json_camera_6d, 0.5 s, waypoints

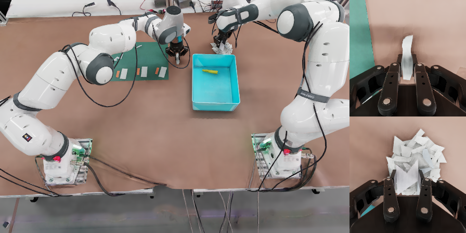R 290 -450 1307, 2 43 90, 81 -54 24, 42. L 18 -360 1290, 7 38 92, 100 -5 -6, 17. Camera 1028, -2 -43 -90
{"right": {"position": [0.290, -0.450, 1.307], "rotation": [-0.589, -0.723, 0.361, 0.808, -0.538, 0.241], "gripper": 0.042}, "left": {"position": [0.018, -0.360, 1.290], "rotation": [-0.027, -0.925, 0.379, 0.997, -0.052, -0.057], "gripper": 0.017}}

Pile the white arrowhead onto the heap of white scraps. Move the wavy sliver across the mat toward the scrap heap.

{"right": {"position": [0.291, -0.450, 1.305], "rotation": [-0.583, -0.724, 0.368, 0.812, -0.533, 0.238], "gripper": 0.056}, "left": {"position": [0.016, -0.359, 1.288], "rotation": [-0.036, -0.924, 0.381, 0.997, -0.061, -0.052], "gripper": 0.033}}
